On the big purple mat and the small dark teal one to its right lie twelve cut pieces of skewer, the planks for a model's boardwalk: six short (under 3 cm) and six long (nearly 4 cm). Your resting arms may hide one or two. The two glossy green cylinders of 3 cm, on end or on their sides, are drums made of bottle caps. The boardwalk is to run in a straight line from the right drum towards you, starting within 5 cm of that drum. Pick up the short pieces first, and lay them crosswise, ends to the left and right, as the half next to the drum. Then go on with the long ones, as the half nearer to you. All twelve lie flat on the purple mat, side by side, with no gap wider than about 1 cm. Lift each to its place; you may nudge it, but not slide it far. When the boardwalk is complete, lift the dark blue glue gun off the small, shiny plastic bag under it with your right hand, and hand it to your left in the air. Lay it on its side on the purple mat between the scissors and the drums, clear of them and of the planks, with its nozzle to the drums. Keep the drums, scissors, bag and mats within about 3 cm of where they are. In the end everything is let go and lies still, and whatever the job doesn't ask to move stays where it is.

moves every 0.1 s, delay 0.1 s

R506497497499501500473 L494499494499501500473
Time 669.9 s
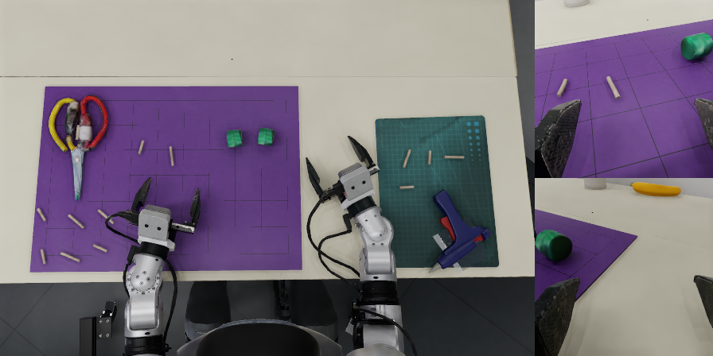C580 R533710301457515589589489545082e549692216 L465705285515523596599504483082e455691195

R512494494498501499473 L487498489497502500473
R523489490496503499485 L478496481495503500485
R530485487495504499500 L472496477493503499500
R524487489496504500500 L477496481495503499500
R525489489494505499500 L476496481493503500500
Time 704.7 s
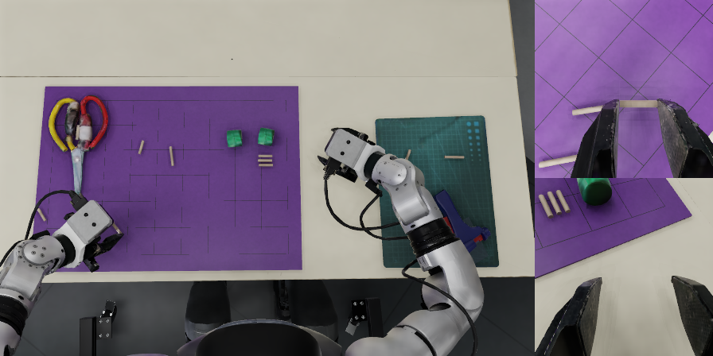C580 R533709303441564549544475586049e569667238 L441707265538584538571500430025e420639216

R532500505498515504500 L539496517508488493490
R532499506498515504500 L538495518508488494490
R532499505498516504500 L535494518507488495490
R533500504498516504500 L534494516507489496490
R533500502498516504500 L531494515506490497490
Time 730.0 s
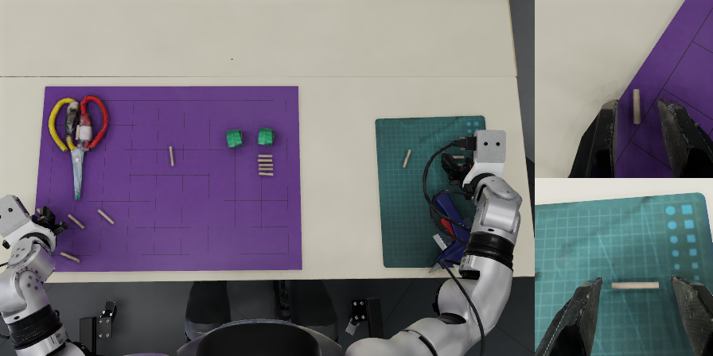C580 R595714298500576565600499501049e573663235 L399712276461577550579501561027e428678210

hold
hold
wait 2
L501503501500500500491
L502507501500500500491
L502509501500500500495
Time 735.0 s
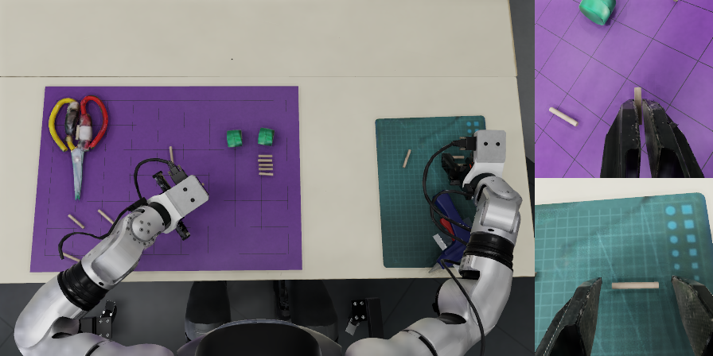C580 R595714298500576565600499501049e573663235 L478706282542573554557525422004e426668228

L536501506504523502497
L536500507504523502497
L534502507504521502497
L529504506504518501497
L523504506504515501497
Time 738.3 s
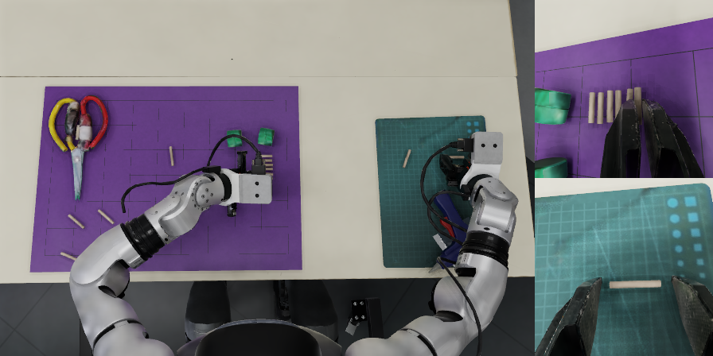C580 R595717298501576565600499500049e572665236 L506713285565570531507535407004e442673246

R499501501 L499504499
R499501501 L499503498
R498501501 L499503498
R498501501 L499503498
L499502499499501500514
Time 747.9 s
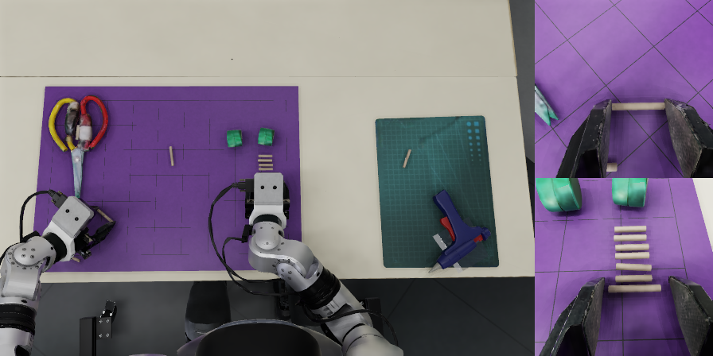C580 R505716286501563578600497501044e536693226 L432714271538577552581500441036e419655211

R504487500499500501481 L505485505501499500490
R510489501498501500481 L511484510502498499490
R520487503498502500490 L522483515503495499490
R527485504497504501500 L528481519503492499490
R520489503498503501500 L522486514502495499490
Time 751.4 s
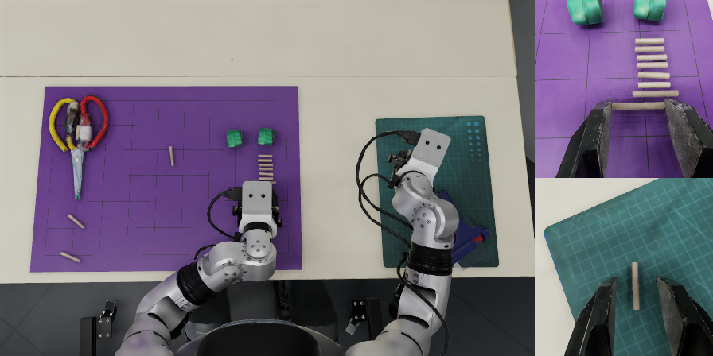C580 R572714297525576560593498465026e562681232 L503711286496567574600501505036e461692230

L510498502504499500490
L510498500503500499490
L509496499503501499490
L508495499502502499490e506501497
L508494500502502499490e506501497
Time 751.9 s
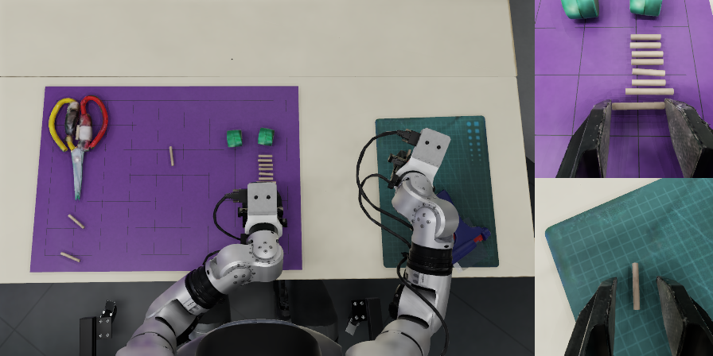C580 R572714297524576560594498465026e562681232 L504712286493566575600502508036e464693228

L507494501502502499490
L505493501503501499490
L506494501502501498490
L505495500
L503497500
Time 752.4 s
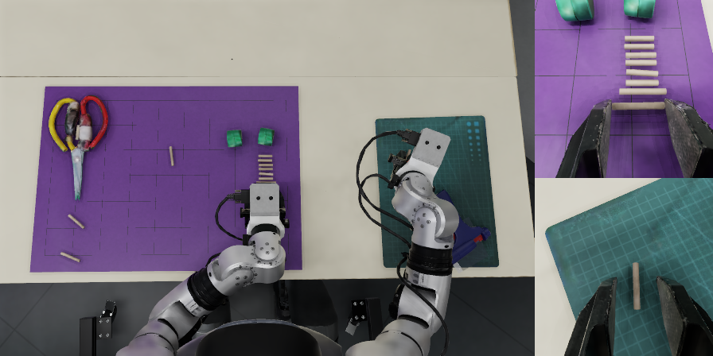C580 R572714297524576560594498465026e562681232 L505711286494565576600501507036e465693228

L502498500
hold
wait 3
L501504503500501501490
L501507505
L500509505
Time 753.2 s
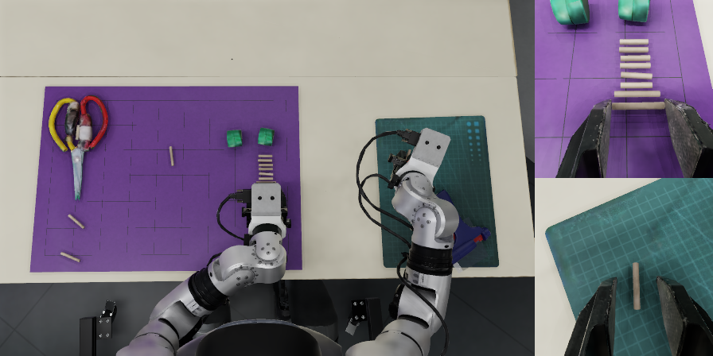C580 R572714297524576560594498465026e562681232 L506711286495565576600500506036e466693228

L499508503
L499506502
L498504501
L498502501
L498502500
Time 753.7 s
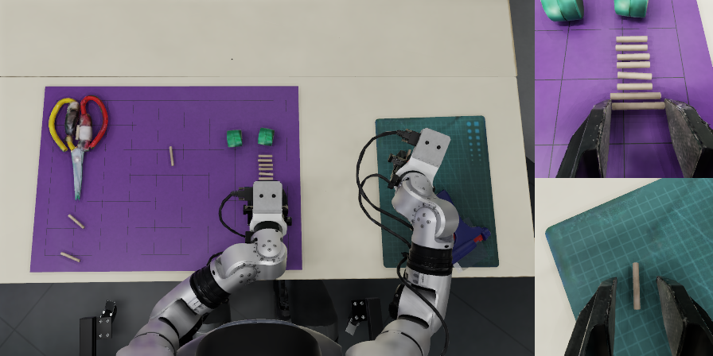C580 R572714297524576560594498465026e562681232 L507713287495565576600501505036e466693228

L498502500e501501496
L498502500
L498502500500500500514
L498501500500500500508
L499501500500500500505
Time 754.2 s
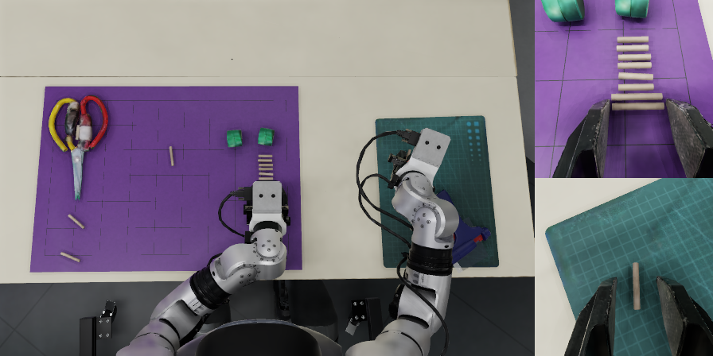C580 R572714297524576560594498465026e562681232 L506714287495564576600501505042e466693228

hold
hold
hold
L501498500
L501496500
L501491499
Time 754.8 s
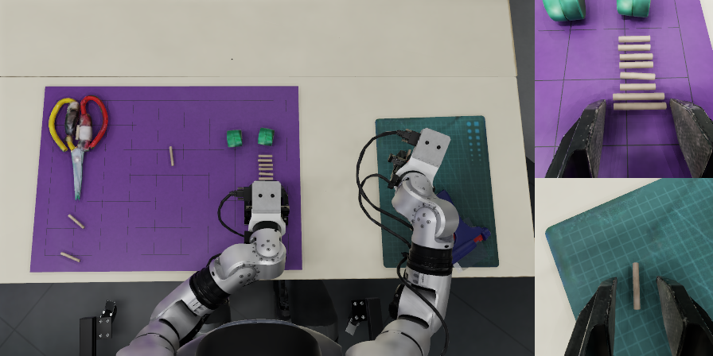C580 R572714297524576560594498465026e562681232 L506714287495564576600501505045e466693228

L501488499
L496486500500502499505
L490486500500503499505e496501497
L478485499500506499500e486502494
L469484497500507500500
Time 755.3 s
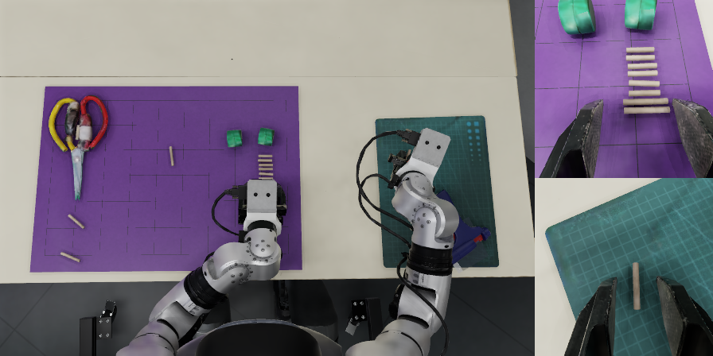C580 R572714297524576560594498465026e562681232 L503709287497564577600501504049e464693227

L477487498500507500500
L477491497500507499500
L470496496499508498500
L475498496500506499500
L477497496500507498500
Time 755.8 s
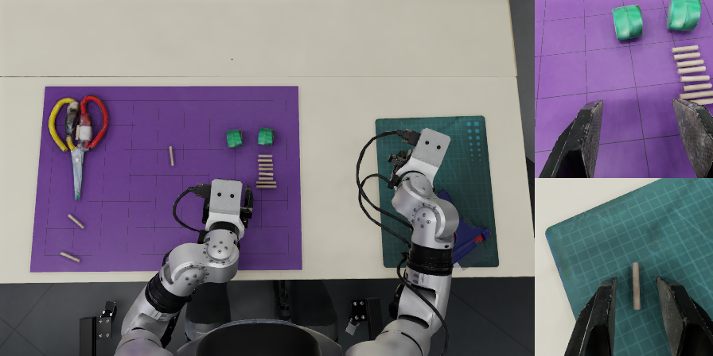C580 R572714297524576560594498465026e562681232 L489706286502564576600503495049e453692224

L473498495499507498500
L463498494499507499500
L467496493499507498500
L468496494499506498500
L469495495499505498500
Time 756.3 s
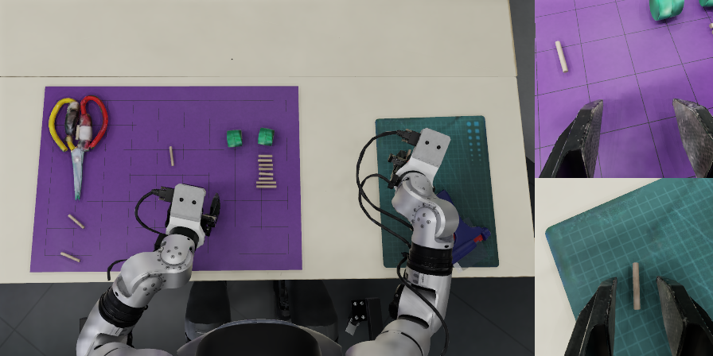C580 R572714297524576560594498465026e562681232 L476706282511566574599502484049e438686218

L468495494499504498500
L467495494499504499500
L466494494500503500500
L465494494500503500500
L462494493499502501500
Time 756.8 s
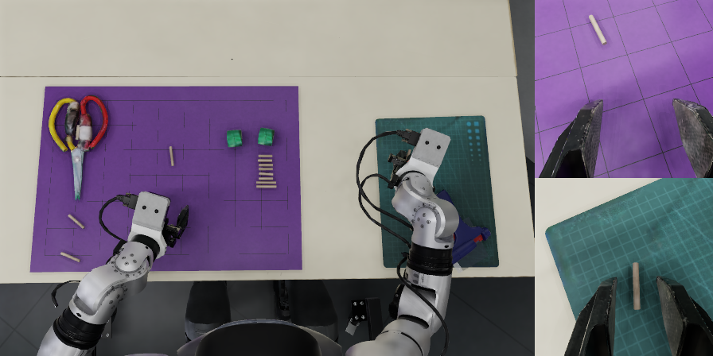C580 R572714297524576560594498465026e562681232 L463707277518570569597499476049e427675209

L461494493499502502500
L460493491499502502500
L458493490498501502500
L457492489498501503500
L456492489498501503500
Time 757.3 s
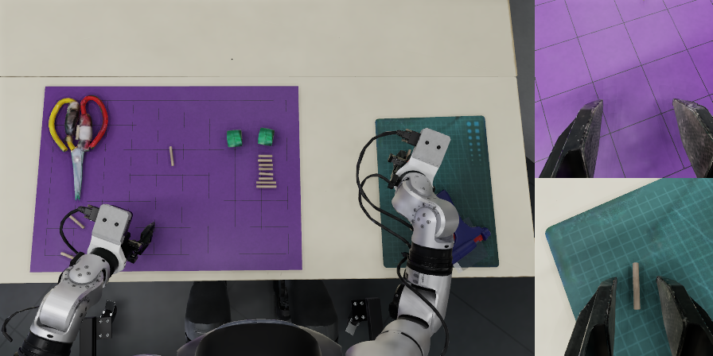C580 R572714297524576560594498465026e562681232 L446708269520575562596498471049e423663199

L468492494500501503500
L468492494500501504500
L465493489498501504500
L466495490498500504500
L466495490498500504500
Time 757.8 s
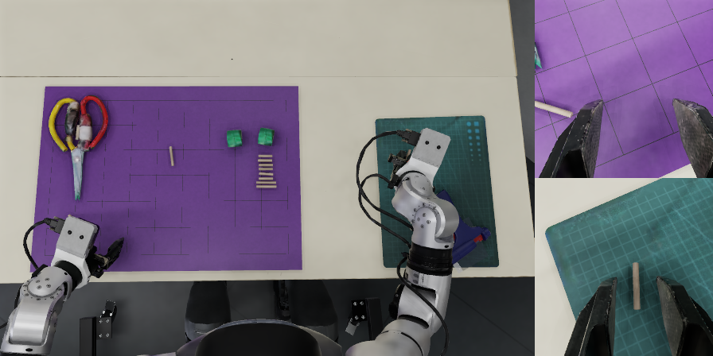C580 R572714297524576560594498465026e562681232 L435707263520579558595498469049e422657195

L467496489498501504500
L466498487497500504500
L474496494499500504500
L478499496499500503500
L481502496499500503500
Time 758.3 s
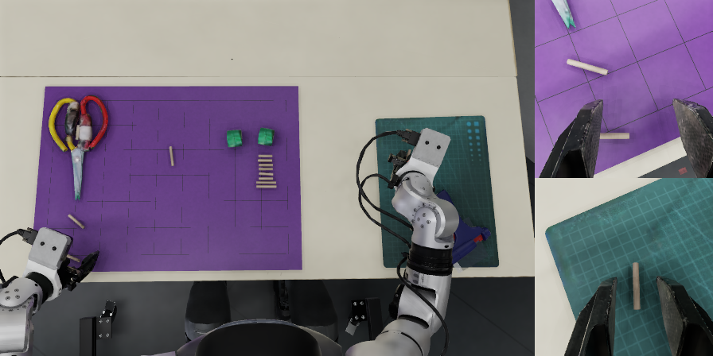C580 R572714297524576560594498465026e562681232 L425708258519582554595499467049e422654193

L481504495499499503500
L484503495499499503500
L486502496
L487501497499499502500
L487501497
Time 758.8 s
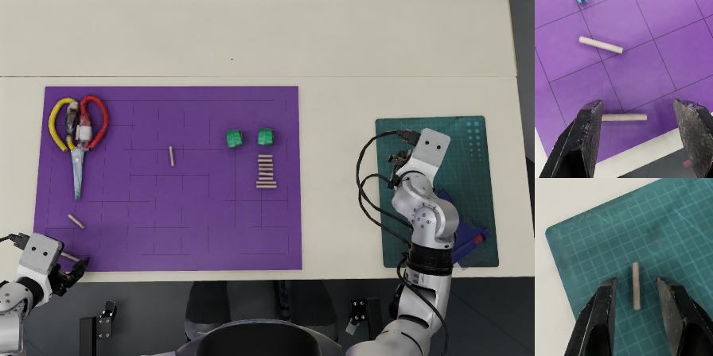C580 R572714297524576560594498465026e562681232 L420711255518583552594500467049e422655193

L487501497
L488500498500500502500
L490499499
L492498501
L493497502
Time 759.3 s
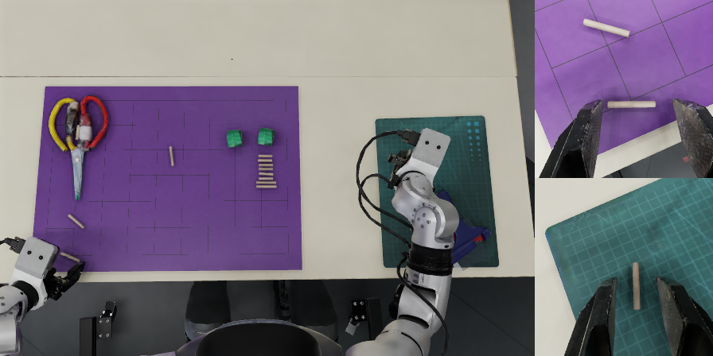C580 R572714297524576560594498465026e562681232 L418712253518584551594500467049e422655193

L493496502
L493496502
L493496502
L495496503
L497497502
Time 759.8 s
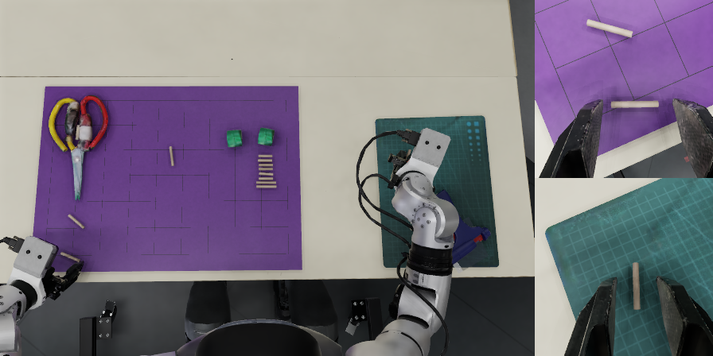C580 R572714297524576560594498465026e562681232 L417712254517584551594501467049e422655194

L498498501
hold
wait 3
L501505499
L502510499
L502512498
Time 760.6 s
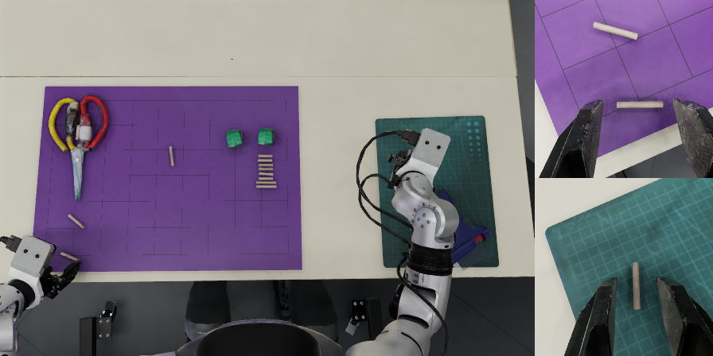C580 R572714297524576560594498465026e562681232 L417712254517584551594501467049e422655194

L502511498
L501508498
L501506499
L501504499
L501503500
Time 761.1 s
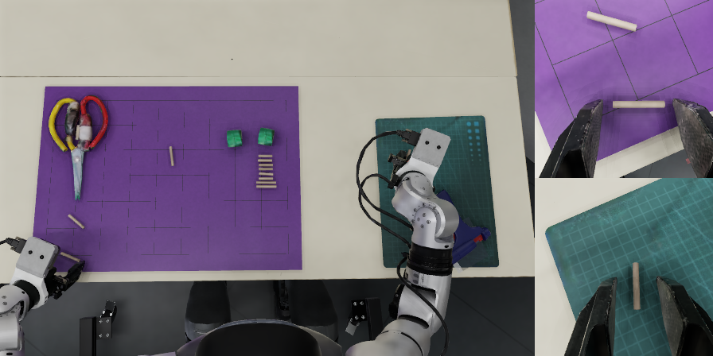C580 R572714297524576560594498465026e562681232 L417715254517584551594501467049e422656194

L501502500
L501502499
L501502499499499500475
L501502499499499500475
L502502499499500500486
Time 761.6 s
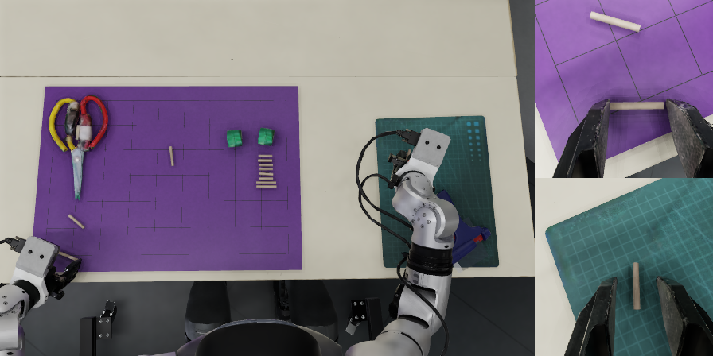C580 R572714297524576560594498465026e562681232 L417715254516584552595502468038e422657194

L502501498499500500488
L502501498499500499488
L502501499499500499488
L501499499
L500497498
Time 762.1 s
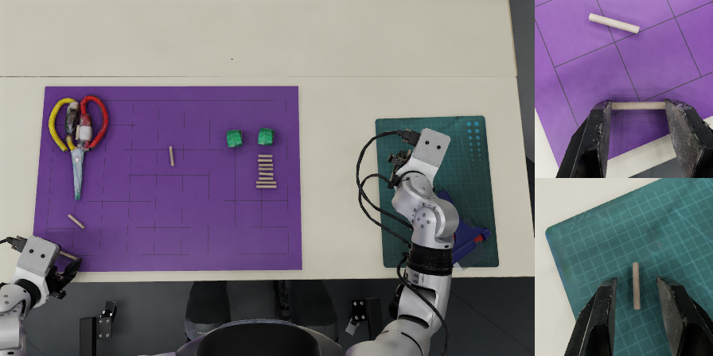C580 R572714297524576560594498465026e562681232 L417715254516584552595502468036e422656194

L500493499
L500488500
L504485506
L510483511503500500490
L519479517504498500490
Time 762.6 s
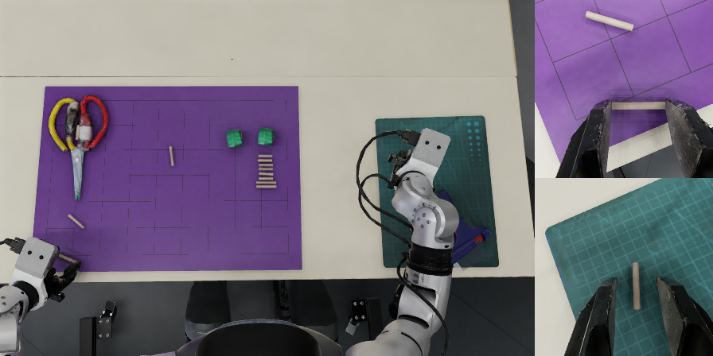C580 R572714297524576560594498465026e562681232 L418712253516585550595501468036e422655194

L526476521505496500490
L532478524505496499490
L534483524505496499490
L533488522504497499490
L532492519503497499490
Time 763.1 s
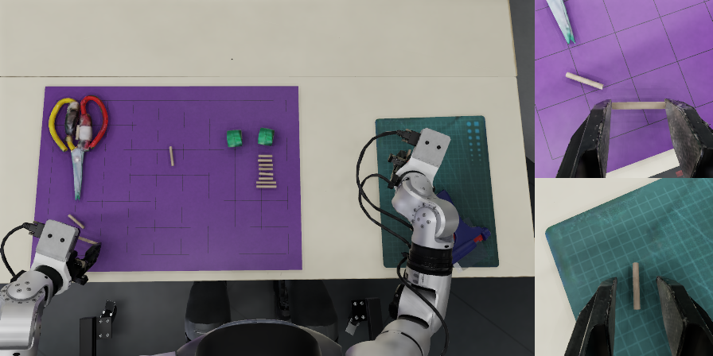C580 R572714297524576560594498465026e562681232 L431704263514581556597502474036e422655195

L530496514502497499490
L529497513502497499490
L527498511502497499490
L526498511501497498490
L525499510501497498490
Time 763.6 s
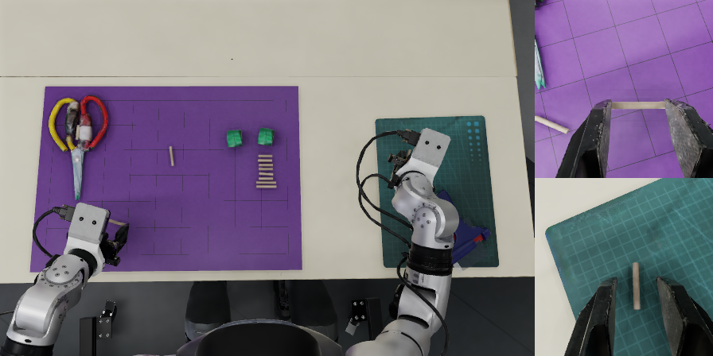C580 R572714297524576560594498465026e562681232 L443702270511579560598502479036e421660202

L525499509501498498490
L525500508501498499490
L525499508502498499490
L526499508502498499490
L526500508502497499490
